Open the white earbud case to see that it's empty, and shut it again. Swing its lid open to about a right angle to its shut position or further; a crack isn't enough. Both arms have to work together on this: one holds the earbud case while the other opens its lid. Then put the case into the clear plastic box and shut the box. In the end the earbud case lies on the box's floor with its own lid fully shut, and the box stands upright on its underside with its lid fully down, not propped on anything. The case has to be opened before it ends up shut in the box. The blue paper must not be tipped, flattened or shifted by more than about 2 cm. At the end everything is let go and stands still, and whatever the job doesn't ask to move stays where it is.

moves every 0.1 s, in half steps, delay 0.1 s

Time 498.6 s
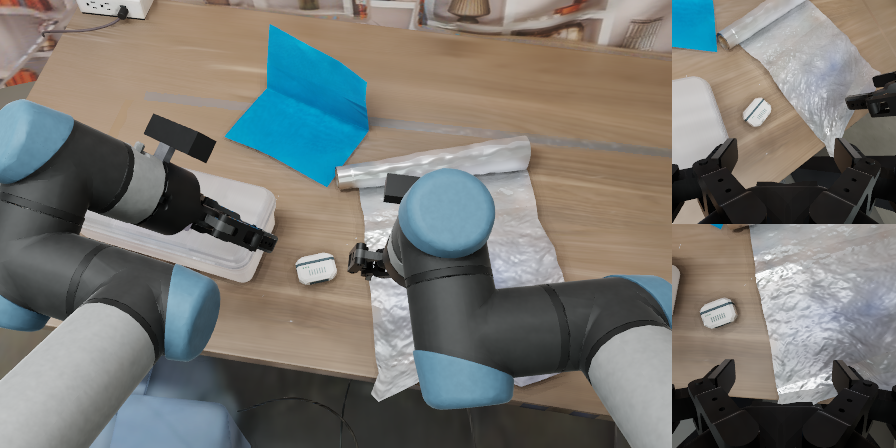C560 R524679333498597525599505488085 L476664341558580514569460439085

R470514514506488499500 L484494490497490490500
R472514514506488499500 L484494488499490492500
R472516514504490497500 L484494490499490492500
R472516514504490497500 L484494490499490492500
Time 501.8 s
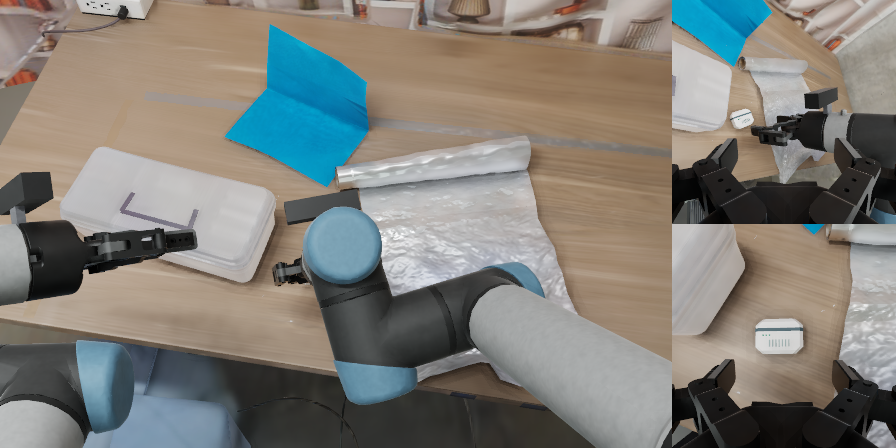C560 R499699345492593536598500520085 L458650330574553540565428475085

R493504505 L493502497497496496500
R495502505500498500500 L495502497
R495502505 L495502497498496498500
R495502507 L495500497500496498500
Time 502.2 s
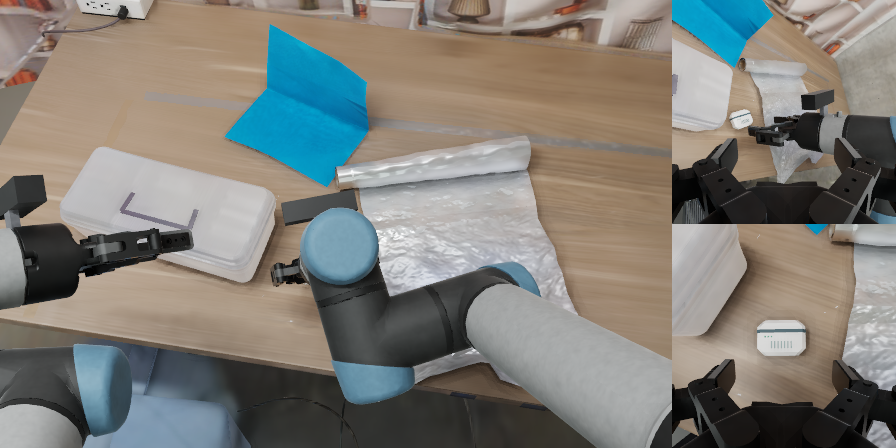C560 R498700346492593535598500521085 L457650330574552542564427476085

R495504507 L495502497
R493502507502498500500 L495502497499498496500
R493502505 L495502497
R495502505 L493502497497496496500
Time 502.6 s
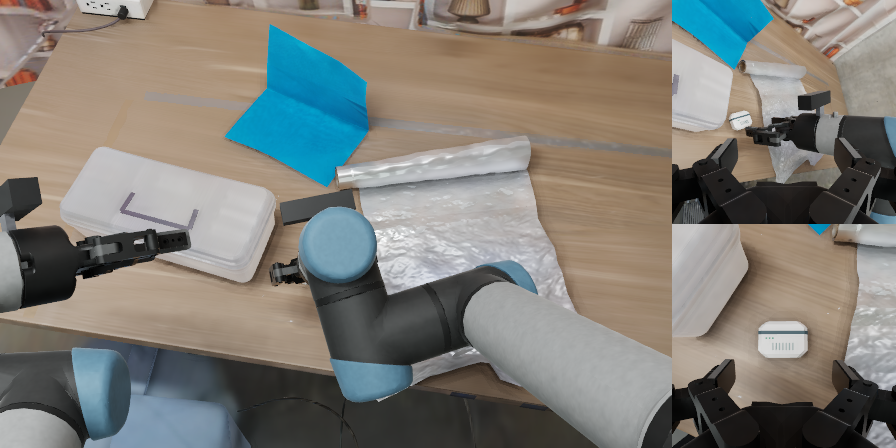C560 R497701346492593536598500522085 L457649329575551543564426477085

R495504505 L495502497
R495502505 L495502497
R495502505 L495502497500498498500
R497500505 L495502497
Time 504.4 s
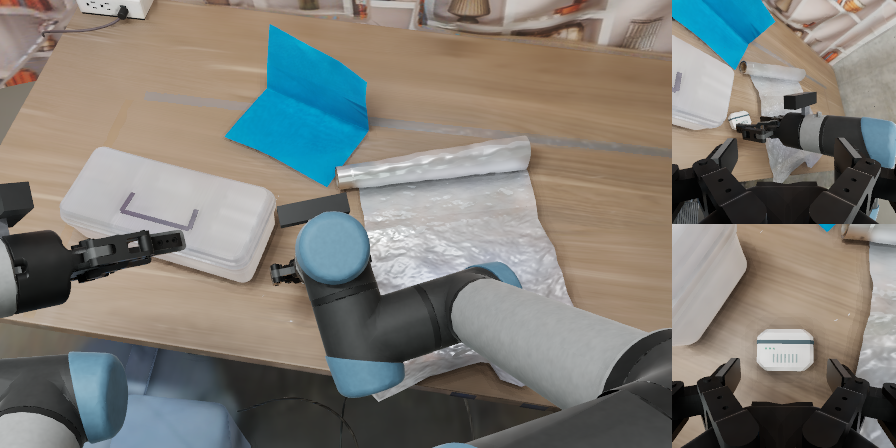C560 R496708350492593536597500523076 L456649329575550544563425479085

R500528512
R500528512
R500528512
R501518508
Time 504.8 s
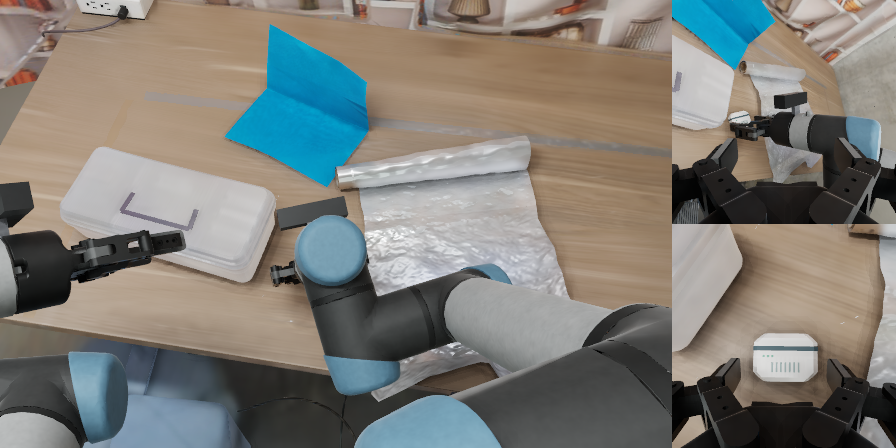C560 R495713352492593536597500523076 L456649329575550544563425479085

R503508506
R502500502500500500460
R502500502500500500460
R502500502500500500460
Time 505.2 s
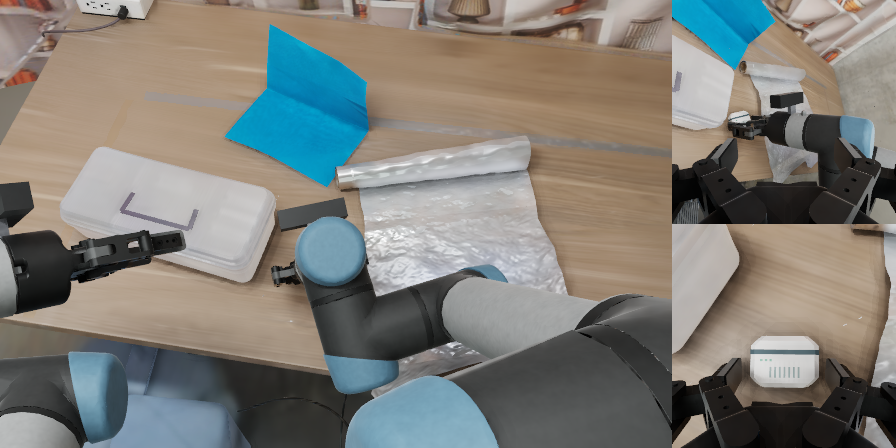C560 R495714352492593536597500523066 L456649329575550544563425479085

R502500500500500500460
R502500500500500500460
R500500500500500500460
R500500500500500500460
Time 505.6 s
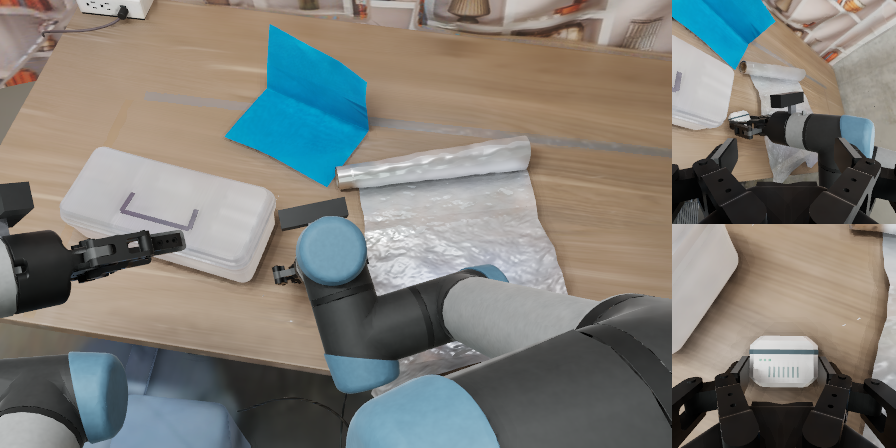C560 R496714353492593536597500523057 L456649329575550544563425479085

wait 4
R500488498
R500476498
R500466500
R500464502
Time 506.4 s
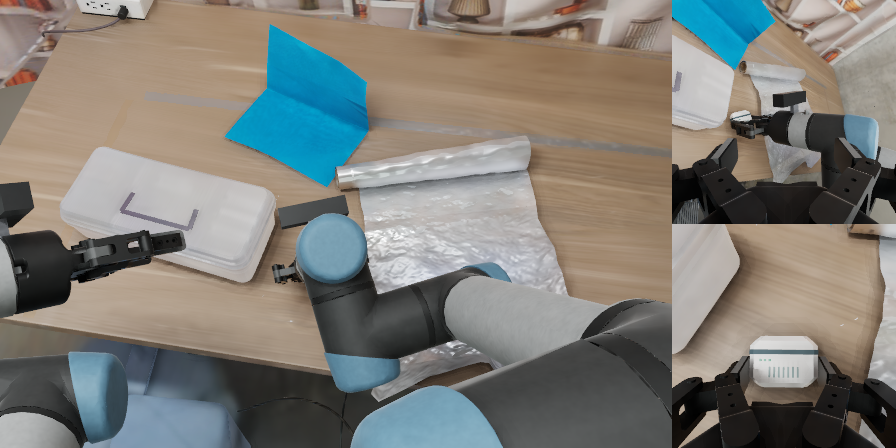C560 R496712352492593536597500523057 L456649329575550544563425479085

R498472502
R498472502
R498470502
R498460502
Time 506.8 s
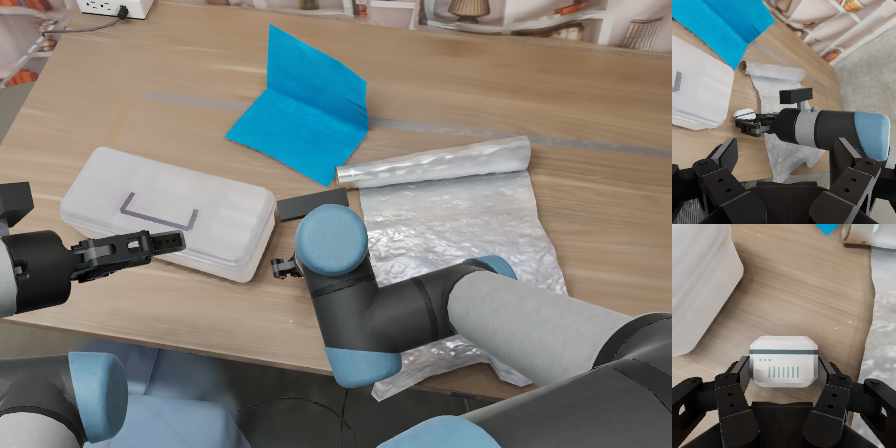C560 R496708352492593536597500523057 L456649329575550544563425479085

R498460502
R498470502
R498484502
R498492502
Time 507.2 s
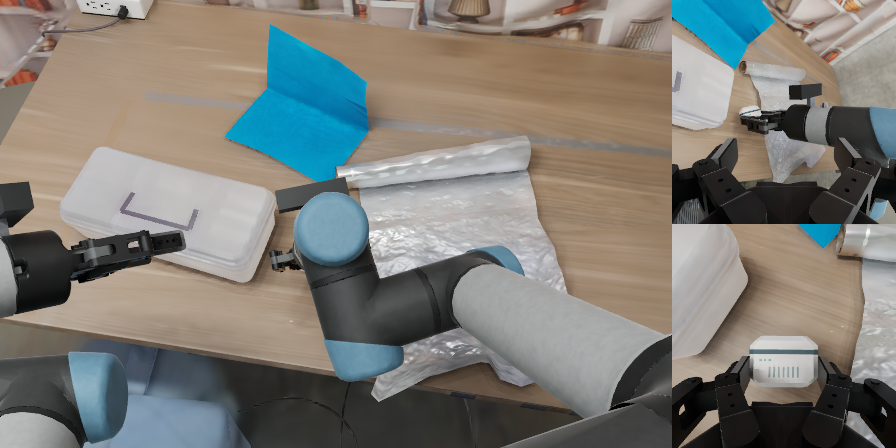C560 R496703352492593536597500523057 L456649329575550544563425479085

R498494502
R498494502
R498496500
R500496500
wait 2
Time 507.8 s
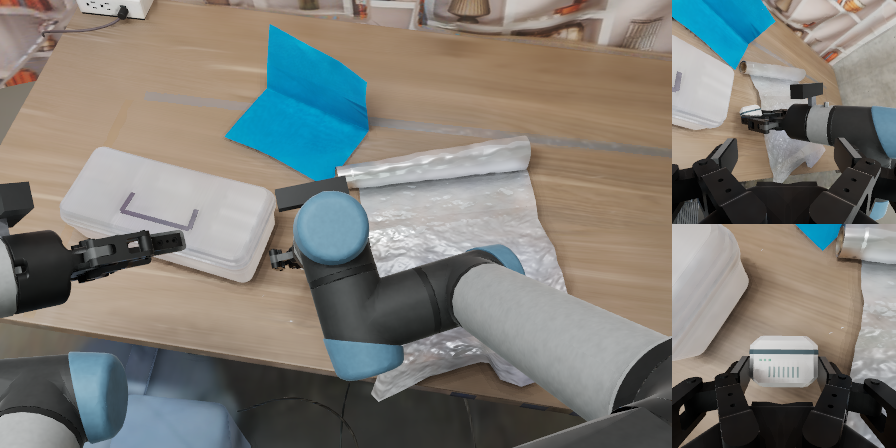C560 R496702353492593536597500523057 L456649329575550544563425479085

hold
hold
R492492497503500506490
R470468490509500521490
R442432476518498542490
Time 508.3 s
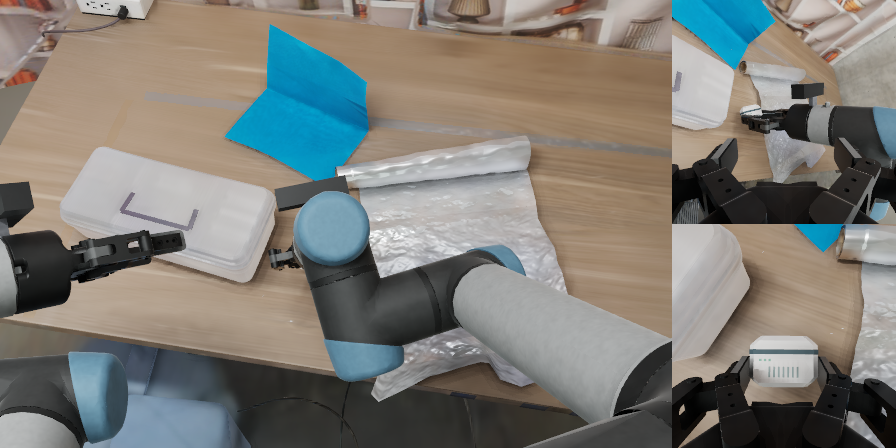C560 R495701352490592537597502523057 L456649329575550544563425479085

R419394459525494559490
R411366440530488566490
R414352423530482566490
R427356412529480560490
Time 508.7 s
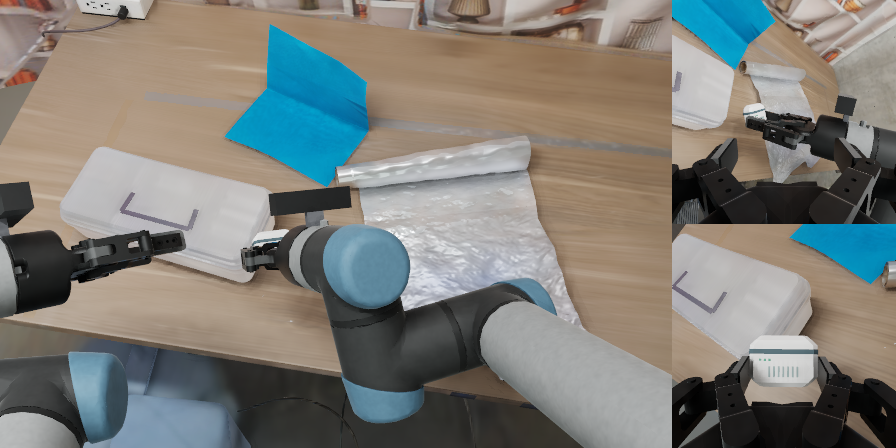C560 R480682344457576549590531530057 L456649329575550544563425479085

R445380415523480549490
R467422438515486532490
R488466469506494513490
R499494492
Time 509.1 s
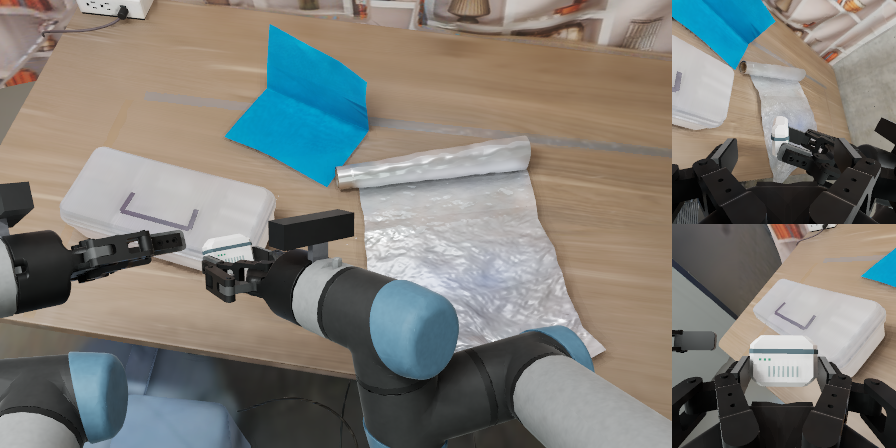C560 R471662331433554552575549545057 L456649329575550544563425479085

hold
hold
hold
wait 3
L507508503500500500460
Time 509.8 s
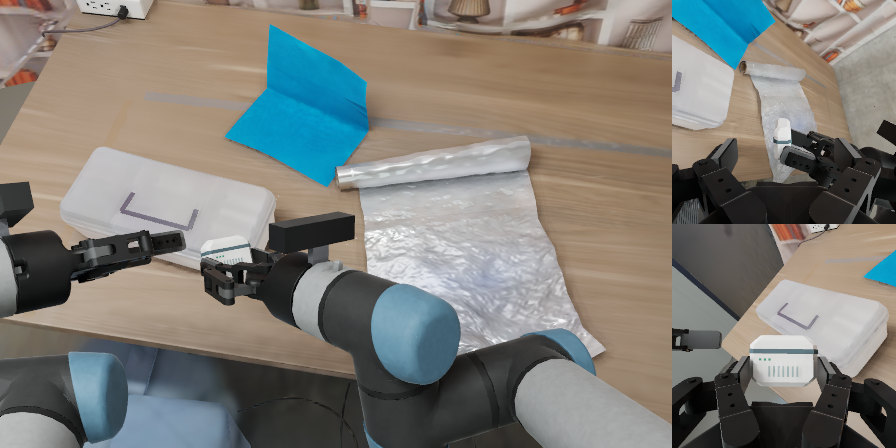C560 R471662331433554552575549545057 L456649329575550544563425479085

L513514508500500500460
L513514508500500500460
L513510508500500500467
L513510506500500500482
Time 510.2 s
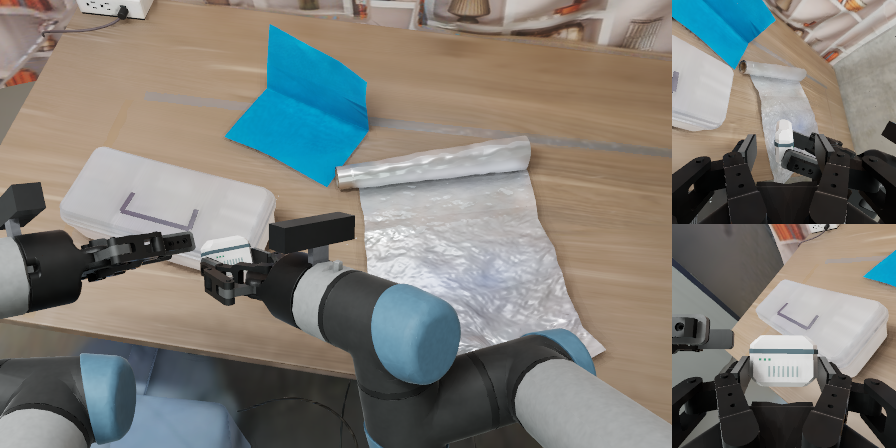C560 R471662331433554552575549545057 L458651330575550544563425479047

L515512508500500500492
L513512508
L511510508
L511510506
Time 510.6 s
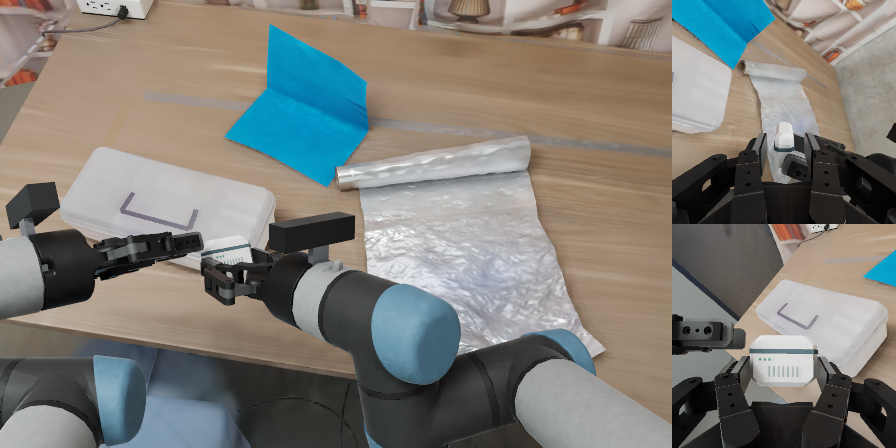C560 R471662331433554552575549545057 L460653331575550544563425479034

L509508505
L509506505
L507506505
L507506505
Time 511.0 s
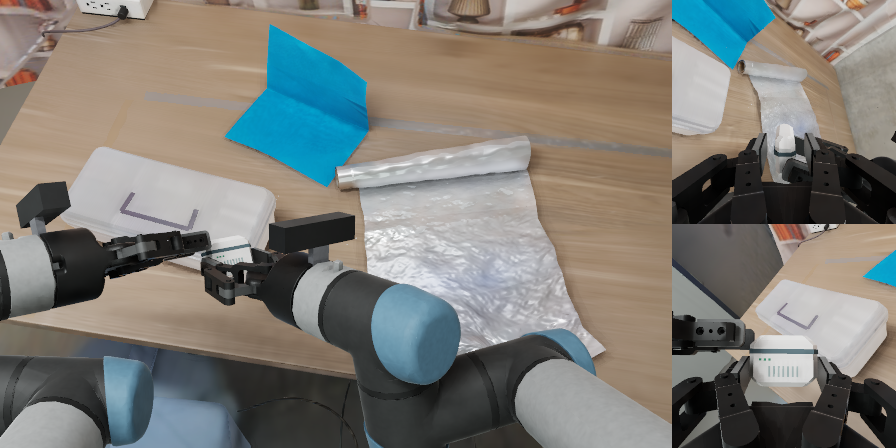C560 R471662331433554552575549545057 L462654332575550544563425479034

L507506503
L507504503
L507504503
L505502503
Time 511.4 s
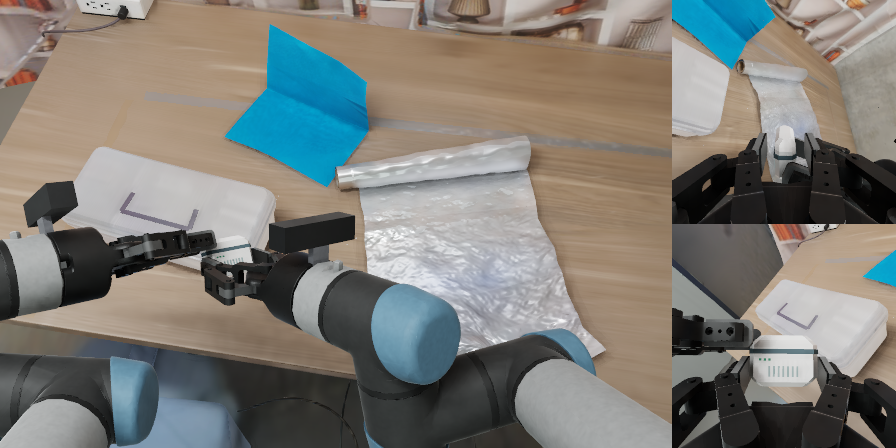C560 R471662331433554552575549545057 L463655333575550544563425479034

L505502503
L504502501
L505504503
L504504501
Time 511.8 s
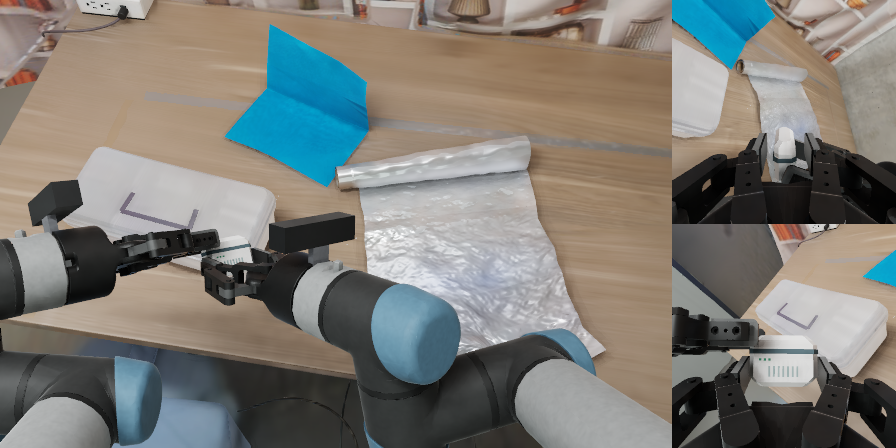C560 R471662331433554552575549545057 L464656334575550544563425479034

L503504504
L504502501
L505502503
L505502503
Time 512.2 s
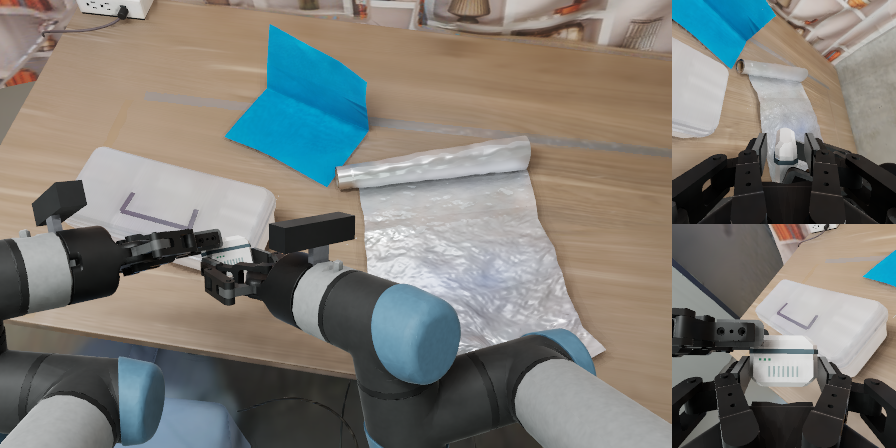C560 R471662331433554552575549545057 L464656334575550544563425479034

L503502504
L504502501
hold
hold
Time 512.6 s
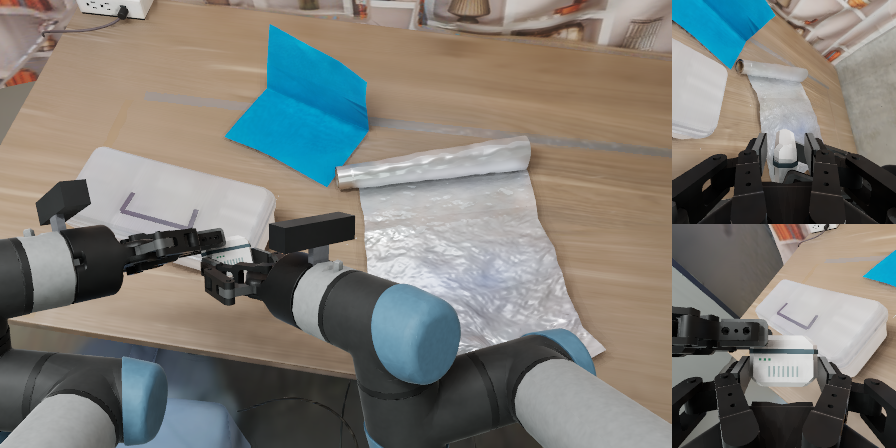C560 R471662331433554552575549545057 L465657334575550544563425479034

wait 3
L498500502
hold
L500500502500500500466
L500500500500500500466
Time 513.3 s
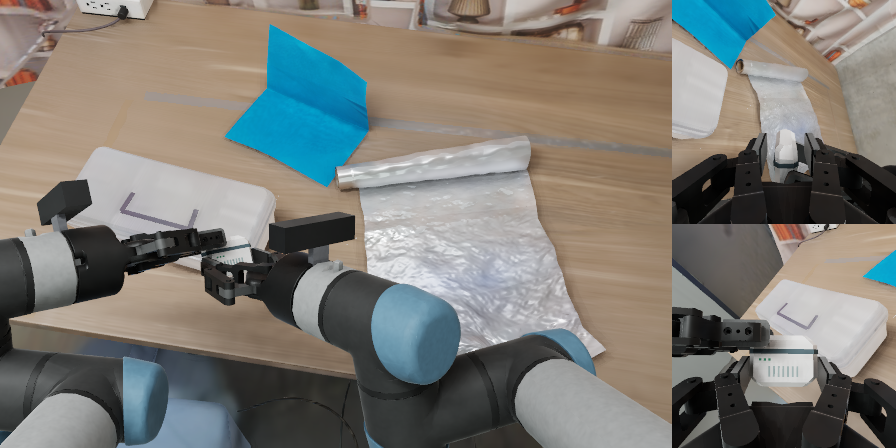C560 R471662331433554552575549545057 L465657335575550544563425479033

L500500500500500500468
L500500500500500500482
L500500500500500500481
L500500500500500500481
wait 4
L498500500493494495490
L498500502484490490490
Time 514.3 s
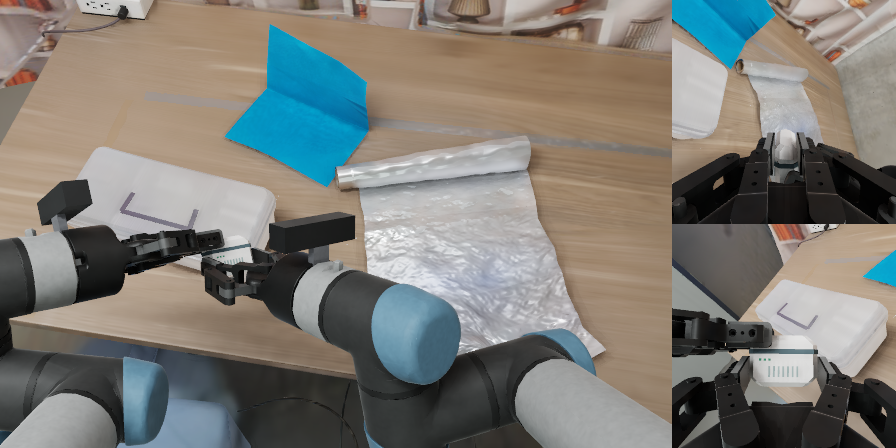C560 R471662331433554552575550545057 L465657335575550544563425480019

L496502503473482484490
L497502505471480482490
L497502505469478480490
L497504505469480480490
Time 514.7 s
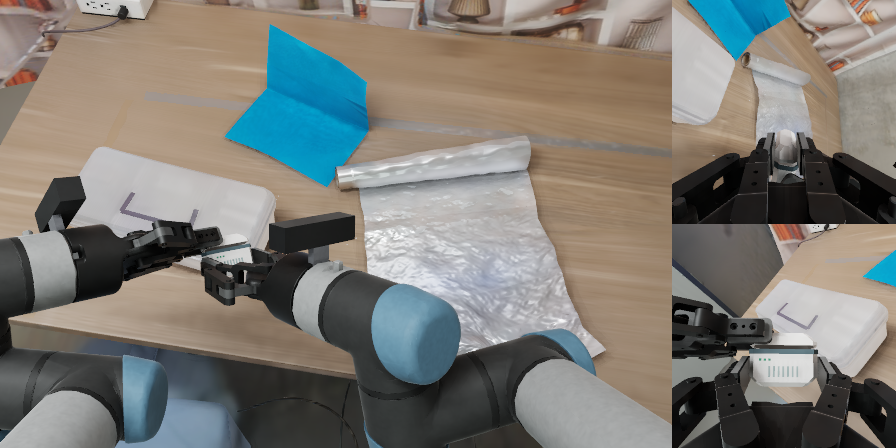C560 R471662331433554552575549545057 L465657335575550545556417498019

L494504503467480481490
L494504503467480481490
L494504503469478480490
L496504503469478480490
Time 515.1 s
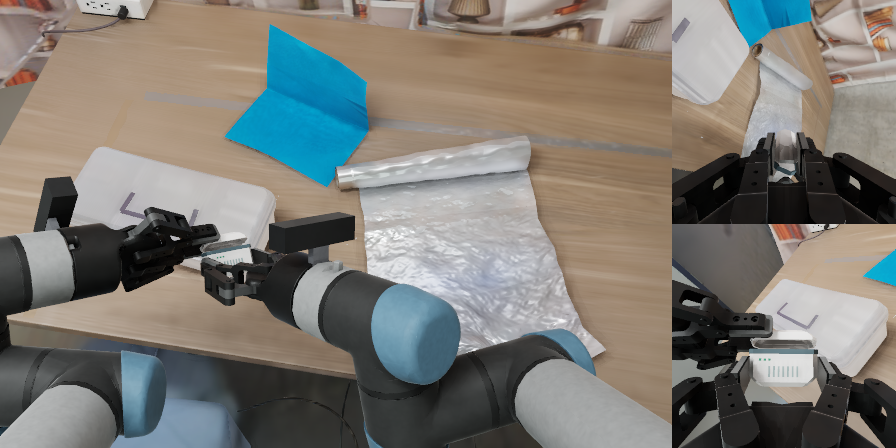C560 R471662331433554552575550544057 L464658336575549544545413521019

L496504503469478482490
L496504501467480483490
L496504501467478481490
L496506501467478481490
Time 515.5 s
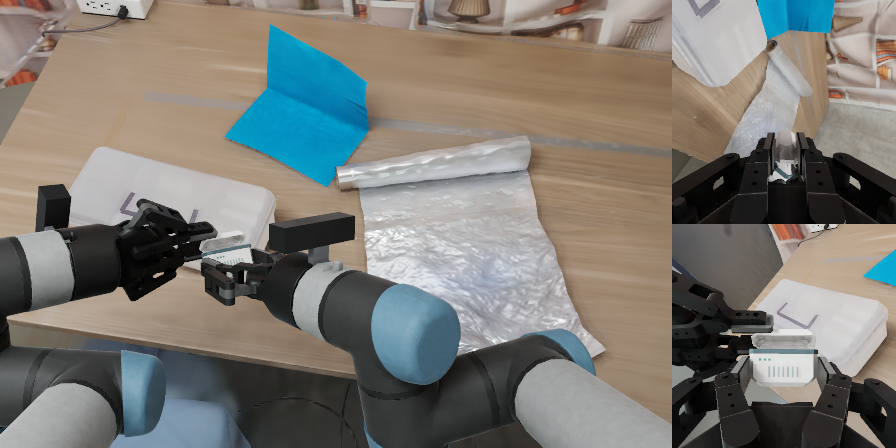C560 R471662331433554552575550545057 L463659336575549544530415543019

L496506501469478480490
L496506501469480480490
L496506499469480480490
L496506499469480482490
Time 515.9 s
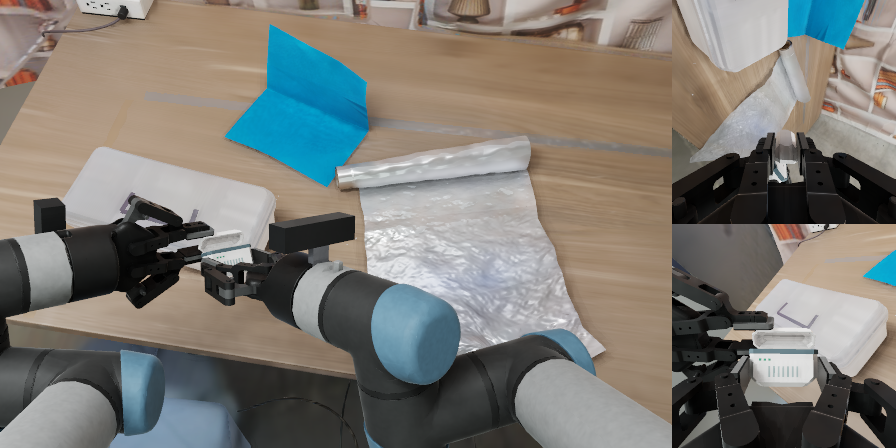C560 R471662331433554552575550545057 L463659336575549545513423562019

L498504498478486489490
L498504498480486489490
L498506498478486487490
L498504498480486487490
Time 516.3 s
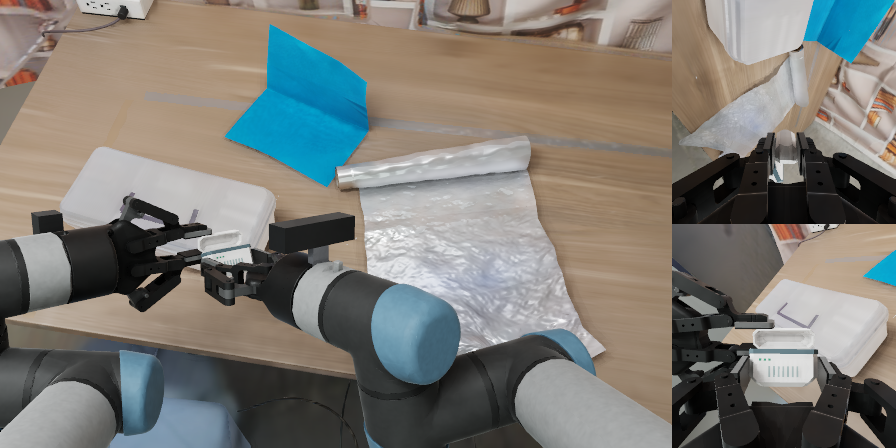C560 R471662330433554552575550545057 L462660336575549545501432574019

L498506498478486487490
L498506498476484487490
L498506498478486487490
L498506498478486487490
